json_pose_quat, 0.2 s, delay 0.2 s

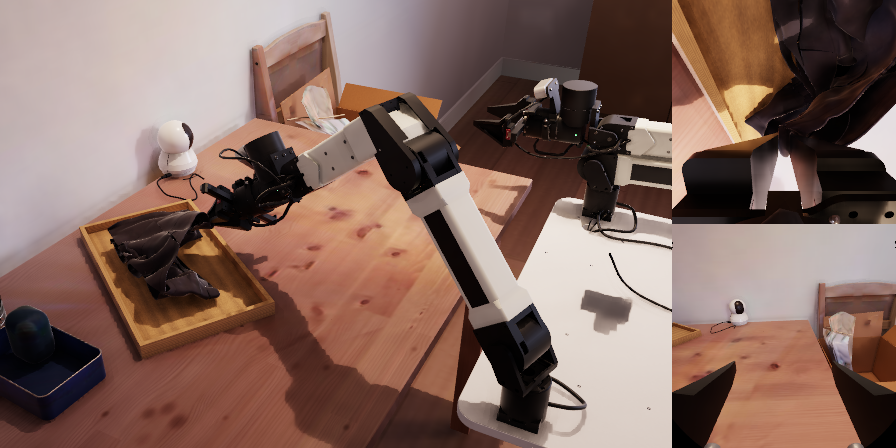R 245 -304 164, 100 -2 -6, -2 -100 -4, 88. L 598 159 72, 83 8 -55, 37 66 65, 9. Camera -82 1022 717, 38 -77 -52, -89 -45 1
{"right": {"position": [0.245, -0.304, 0.164], "rotation": [0.007, -0.729, 0.022, -0.685], "gripper": 0.088}, "left": {"position": [0.598, 0.159, 0.072], "rotation": [0.415, 0.345, 0.811, 0.227], "gripper": 0.009}}

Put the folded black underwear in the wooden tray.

{"left": {"position": [0.597, 0.159, 0.068], "rotation": [0.409, 0.349, 0.813, 0.222], "gripper": 0.000}}
